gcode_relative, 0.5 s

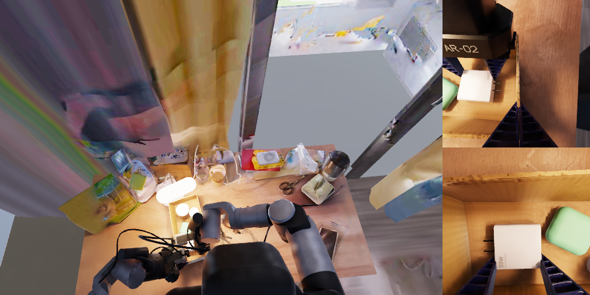R 288 120 23, -5 34 -94, 99 15 0, 53. L 209 156 65, 14 -63 -76, -98 -22 0, 3. Camera 52 11 1235, 49 -2 -87, -8 -100 -2

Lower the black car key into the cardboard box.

T1 G91 G1 X0.9 Y0.2 Z0.3 A0.1 B-0.1 C0.2 S68.2
T2 G91 G1 X0.0 Y0.0 Z0.0 A0.0 B0.0 C0.0 S0.0
